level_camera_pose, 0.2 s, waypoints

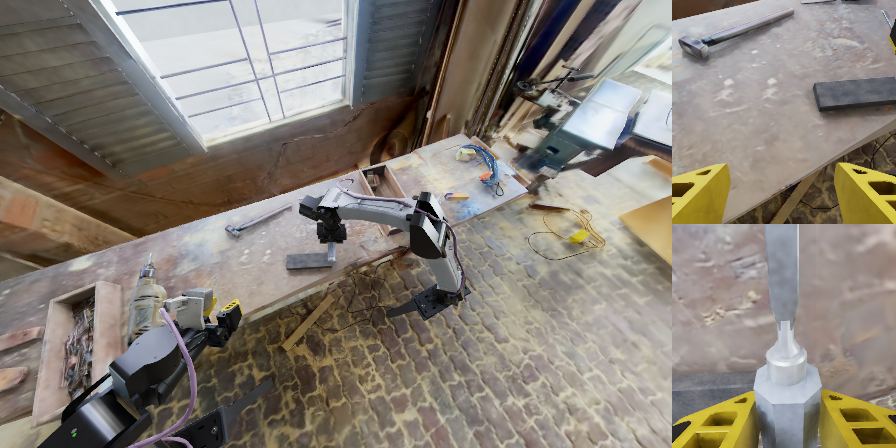R -17 654 300, -2 100 0, 100 2 0, 29. L -283 511 63, 10 59 80, 99 -7 -7, 56. Camera 724, 0 87 50, 100 0 0
R496663325498600500600502500029 L429628266510559580599493493056

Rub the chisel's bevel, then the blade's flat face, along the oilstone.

R495663322503600498599497487000 L437628270514549586599491489055
